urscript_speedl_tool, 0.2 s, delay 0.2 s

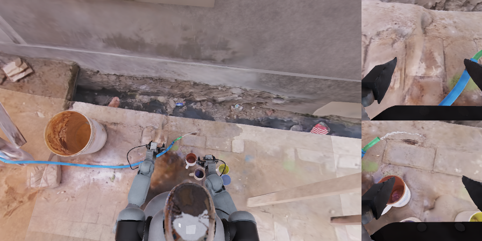R 173 1390 333, -5 71 71, 100 0 7, 92. L -181 1471 464, 15 59 79, 98 -2 -17, 92. Camera 1609, 0 92 40, 100 0 0

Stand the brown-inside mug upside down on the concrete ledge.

speedl(in_tool([-0.052, -0.069, 0.054, -0.09, -0.27, 0.08]), a=5) # right
rq_move(0) # right
speedl(in_tool([0.000, 0.000, 0.000, 0.00, 0.00, 0.00]), a=5) # left
rq_move(0) # left
